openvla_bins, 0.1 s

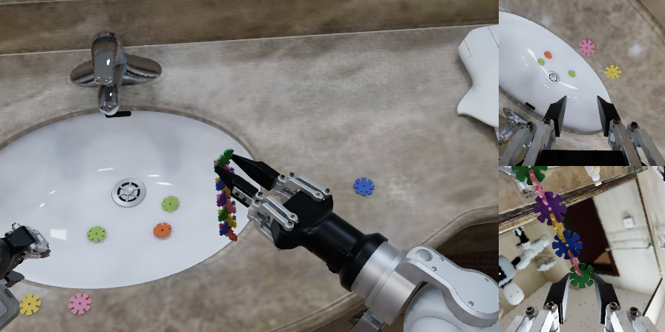R -20 1 803, -77 -55 33, -59 41 -70, 31. L -281 128 916, 7 18 98, -74 67 -7, 44. Camera 963, 0 -52 -85

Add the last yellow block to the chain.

128 128 128 128 128 128 43 122 134 135 117 123 123 109
